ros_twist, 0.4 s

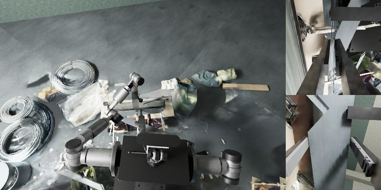R 378 80 117, 94 13 -33, 32 9 94, 55. L 392 120 141, -38 -7 -92, -91 -13 39, 6. Camera -84 49 1255, 48 2 -88, 7 -100 1

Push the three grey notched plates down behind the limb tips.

right_twist: {linear: {x: -0.001, y: 0.000, z: 0.003}, angular: {x: 0.01, y: -0.01, z: 0.00}}
right_gripper: {position: 0.076}
left_twist: {linear: {x: 0.003, y: 0.001, z: -0.002}, angular: {x: 0.01, y: -0.01, z: 0.01}}
left_gripper: {position: 0.000}
